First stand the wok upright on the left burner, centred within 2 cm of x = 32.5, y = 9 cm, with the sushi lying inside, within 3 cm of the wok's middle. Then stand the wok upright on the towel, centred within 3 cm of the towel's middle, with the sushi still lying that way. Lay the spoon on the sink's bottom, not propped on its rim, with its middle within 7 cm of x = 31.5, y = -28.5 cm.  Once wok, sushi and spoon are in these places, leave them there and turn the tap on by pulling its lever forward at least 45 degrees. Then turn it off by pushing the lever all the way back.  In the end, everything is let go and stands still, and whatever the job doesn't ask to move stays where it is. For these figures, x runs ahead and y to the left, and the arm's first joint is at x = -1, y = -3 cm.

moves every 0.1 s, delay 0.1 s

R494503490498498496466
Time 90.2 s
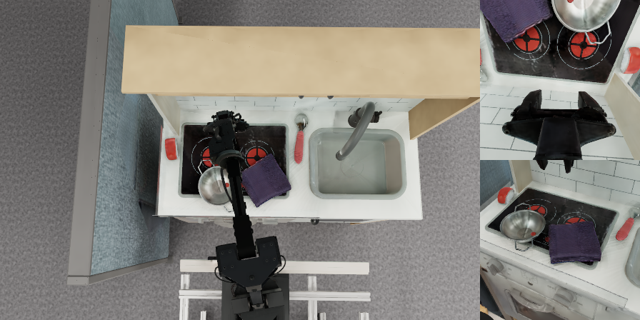C580 R493740314499596527401502490056

R490506479497496492466
R480510465495493487480
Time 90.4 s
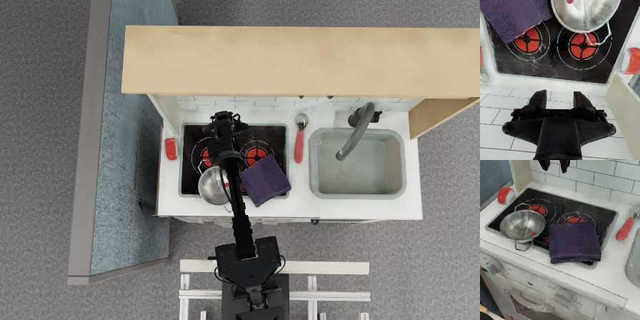C580 R493741313502597526401504490033

R473513454494491484500
R468515448493489481500
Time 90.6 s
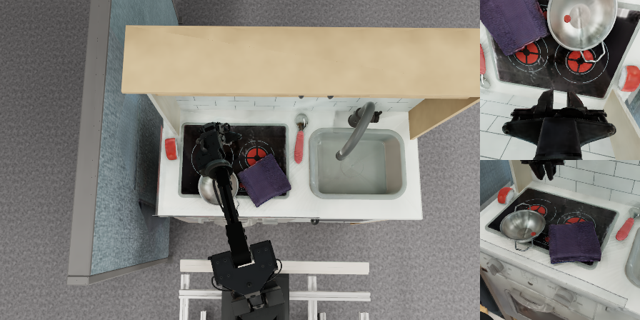C580 R491743308508597524401511488022

R467516445493489480500
R469517450494489482500
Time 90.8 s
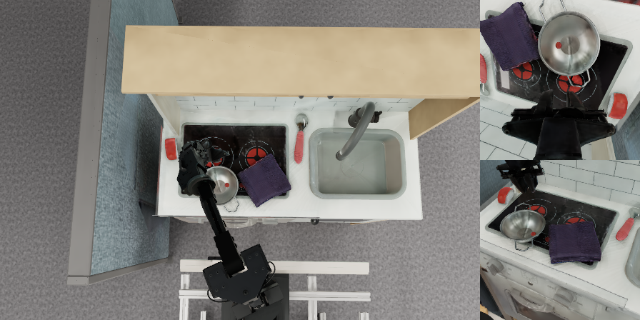C580 R484747295523596518405526481022

R474517455494489483500
R482512468496492487500
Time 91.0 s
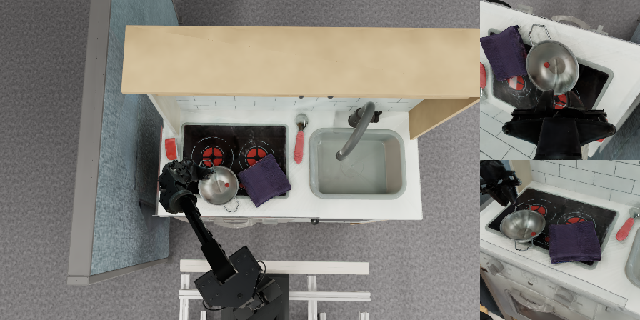C580 R478750285533593517410536475022

R487509477497494491500
R495505489498496494500
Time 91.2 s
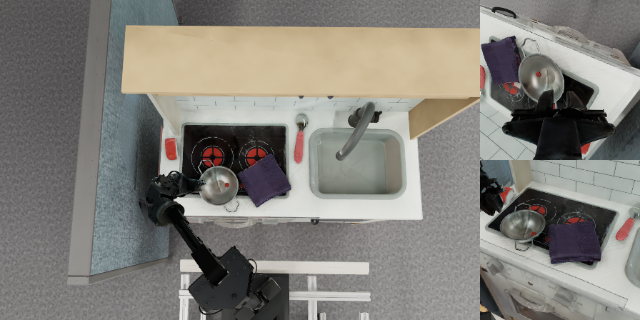C580 R474752279538591516414542471022

R499502496499497497500
R502501499
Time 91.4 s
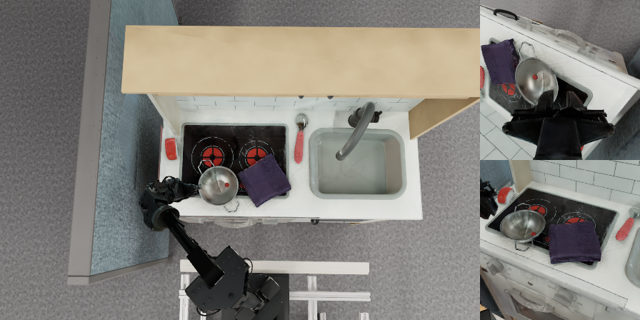C580 R473753277540590517415543469022

R502501500
R502501500
hold
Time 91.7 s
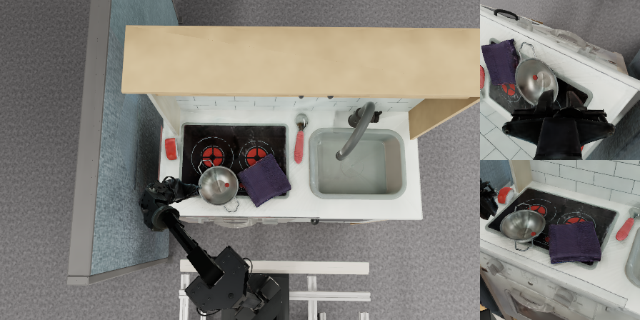C580 R473753277540590516416544469022

hold
hold
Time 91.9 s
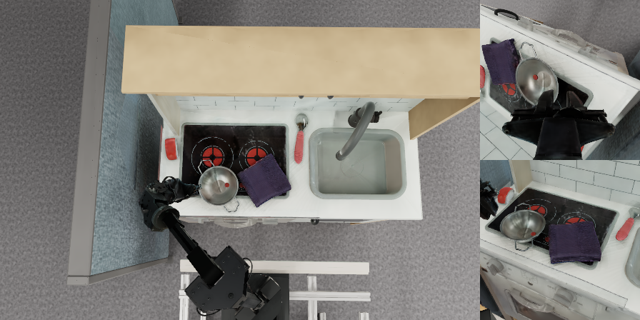C580 R473753277541590517416544469022

R507510502
R513519504
R513521504
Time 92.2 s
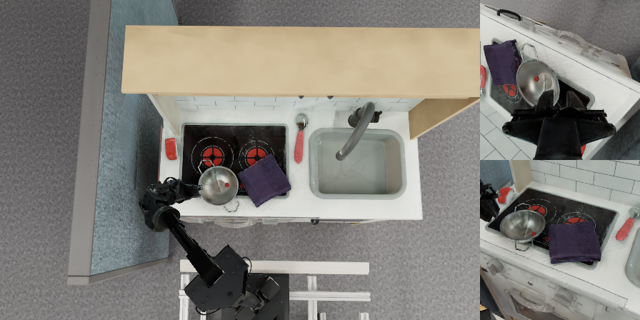C580 R474755277542589517417546467022

R511518505
R508513504
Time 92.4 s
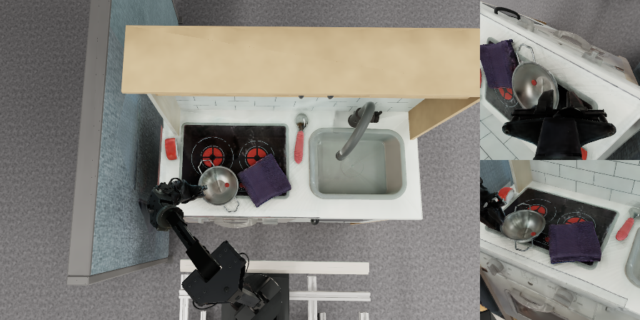C580 R477759278543589517418546466022

R506509503
R503504503500501501478
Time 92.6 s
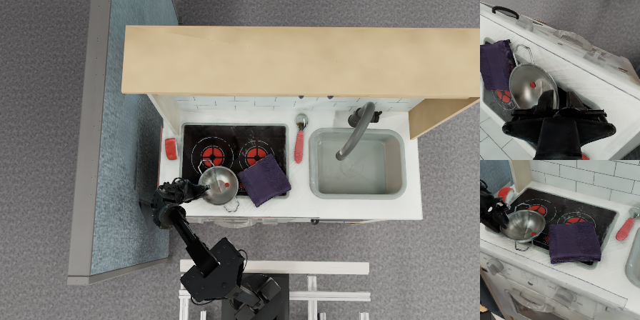C580 R478762278543589516418546466022

R501502503500501502478
R501501503501501502492
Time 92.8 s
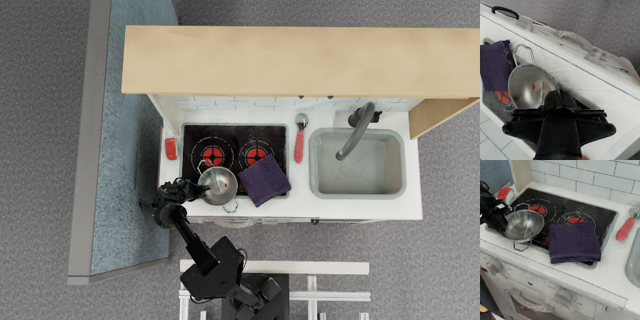C580 R478762278543589516418546466007

R501501502501502502495
R501501502500501502495
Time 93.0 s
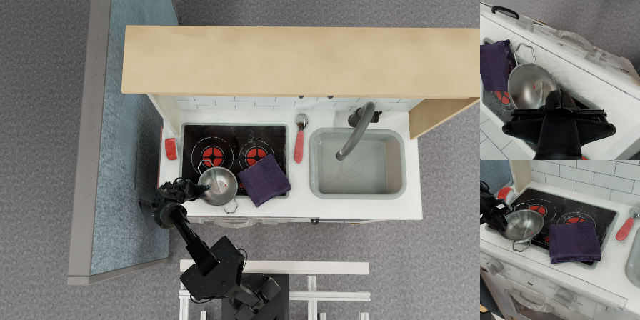C580 R478762278543589516418546466005

R500501503501501502495
R498491505
R494482508500501503495
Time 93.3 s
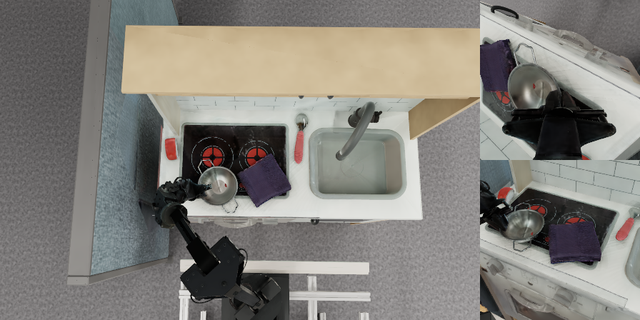C580 R479762278543589516417546467005

R491484522
R488490536500501500495
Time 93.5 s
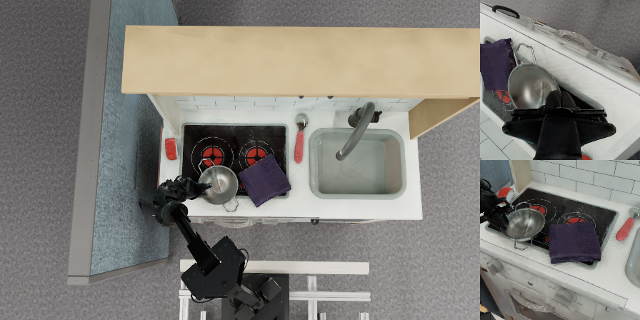C580 R478760280542589516417545466005

R489496539
R491504535
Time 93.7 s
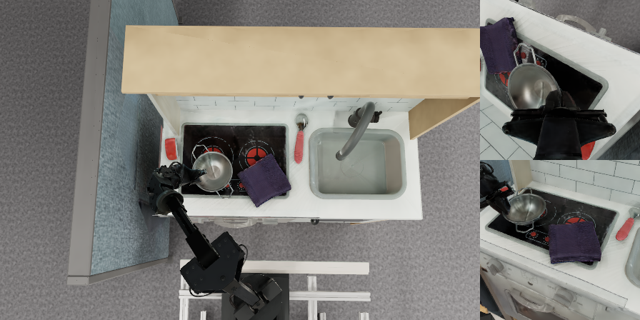C580 R475758288541589518417545467005

R494508526499501499495
R496509518501500500495
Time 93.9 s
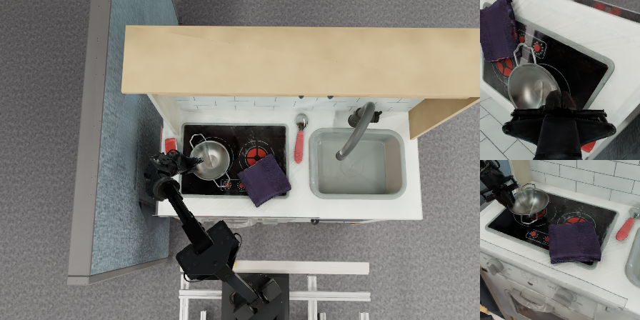C580 R473759294542589517417545467005

R501509506
R502508499499501499495
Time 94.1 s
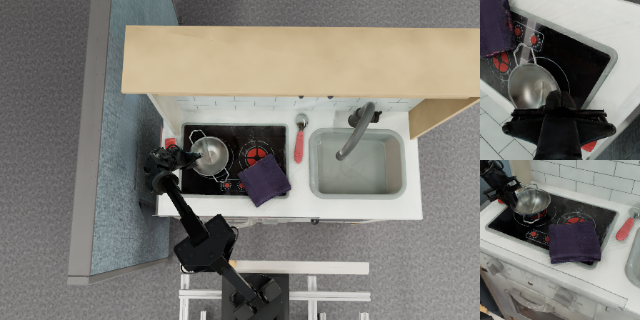C580 R473761297542589516417545467005

R501504498
hold
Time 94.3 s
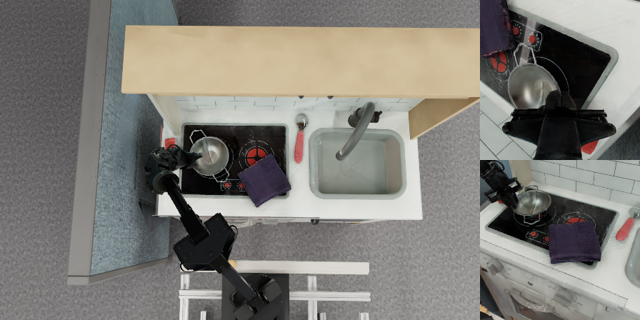C580 R473762297542589516417545467005

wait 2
R500501499499500499515
R500501499500500500515
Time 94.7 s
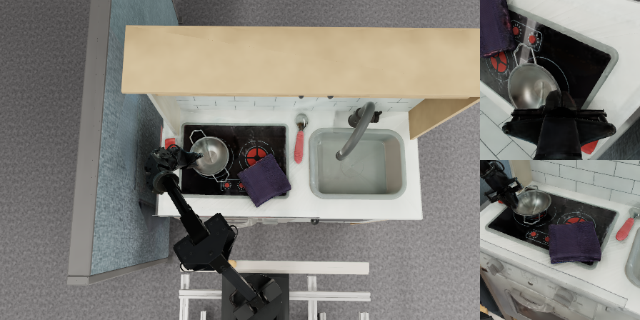C580 R473762297542589516417545467007

R492490497500500501510
R484476496500499502500
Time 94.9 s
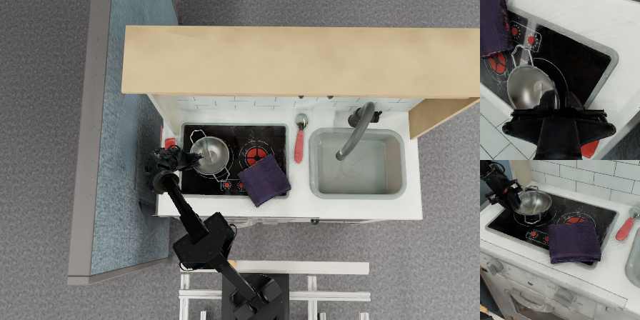C580 R473763297543589515417545467018

R484476499501501508521
R484477502502503516521
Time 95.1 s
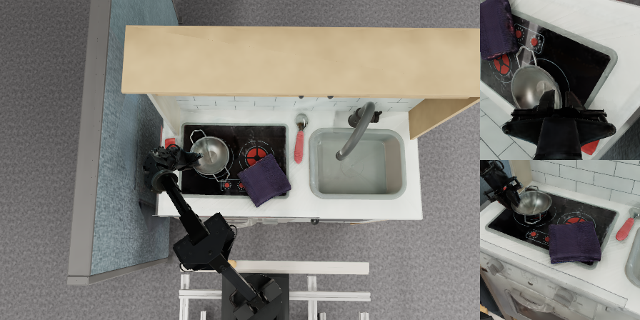C580 R472760297542590514416544468024

R481481508501506526510
R475483514501509534500
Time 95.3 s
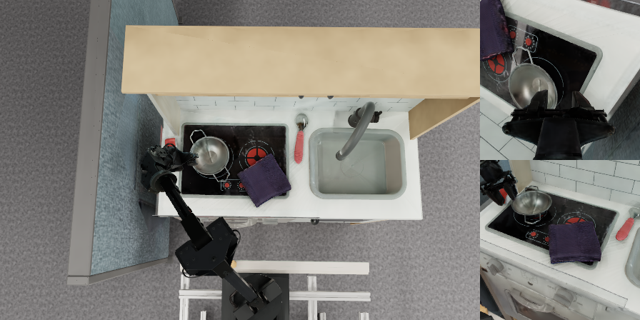C580 R468757296531594511411533470039

R480491522502510533500
R484501525502509529500
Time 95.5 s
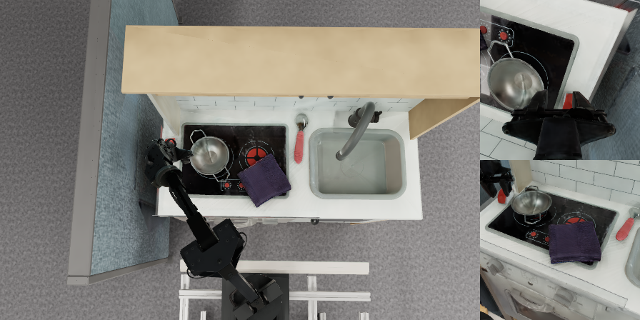C580 R462755298507599509404509476039

R489503520501507520500
R494503515501505513500
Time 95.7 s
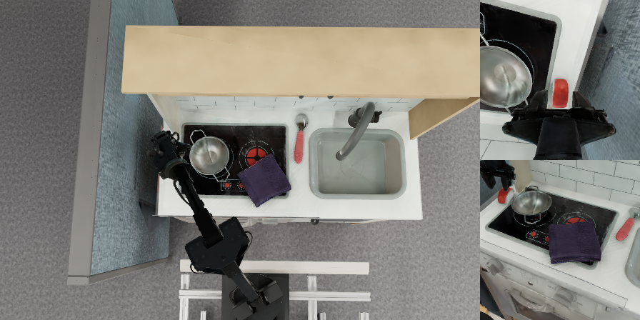C580 R458755303488599511402491481039

R497502508501503507500
R499499504501502502500
